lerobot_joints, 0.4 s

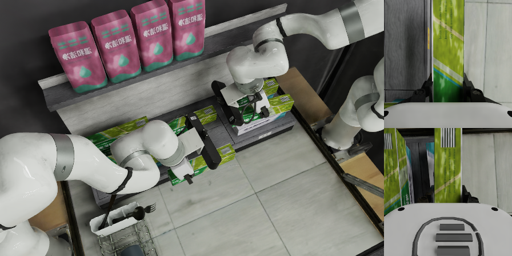R joints -25 -7 5 53 -4 81 -16, 130 -249 197, -9 -38 -92, -100 7 7, 39. L joints 12 -3 -7 42 -4 30 6, 43 63 158, 0 -27 -96, -100 -3 1, 36. Camera -322 210 1070, 47 -21 -86, -40 -92 1
{"right_j1.pos": -24.8, "right_j2.pos": -7.3, "right_j3.pos": 5.0, "right_j4.pos": 52.8, "right_j5.pos": -3.8, "right_j6.pos": 80.7, "right_j7.pos": -16.1, "right_grip.pos": 44, "left_j1.pos": 11.6, "left_j2.pos": -2.6, "left_j3.pos": -7.3, "left_j4.pos": 42.5, "left_j5.pos": -3.7, "left_j6.pos": 29.5, "left_j7.pos": 6.2, "left_grip.pos": 40}

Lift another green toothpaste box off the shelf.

{"right_j1.pos": -24.9, "right_j2.pos": -9.4, "right_j3.pos": 4.5, "right_j4.pos": 45.5, "right_j5.pos": -10.1, "right_j6.pos": 75.1, "right_j7.pos": -18.4, "right_grip.pos": 29, "left_j1.pos": 11.6, "left_j2.pos": -2.6, "left_j3.pos": -7.3, "left_j4.pos": 42.5, "left_j5.pos": -3.7, "left_j6.pos": 29.5, "left_j7.pos": 6.2, "left_grip.pos": 29}
